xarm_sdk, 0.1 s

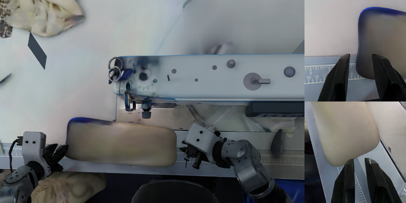R 164 6 34, 8 75 -66, 89 -35 -29, 12. L 145 337 31, 53 -19 -82, -2 -98 21, 28. Camera 152 3 861, 15 11 -98, 5 -99 -10
right.set_servo_cartesian([164.0, 6.3, 34.1, -156.6, -43.9, 51.5])
right.set_gripper_position(128)
left.set_servo_cartesian([144.6, 336.7, 31.0, 165.6, -31.6, 6.3])
left.set_gripper_position(287)

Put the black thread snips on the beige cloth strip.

right.set_servo_cartesian([165.0, -5.7, 42.7, -156.8, -45.3, 49.8])
right.set_gripper_position(123)
left.set_servo_cartesian([147.7, 339.4, 40.4, 165.5, -35.7, 7.7])
left.set_gripper_position(346)
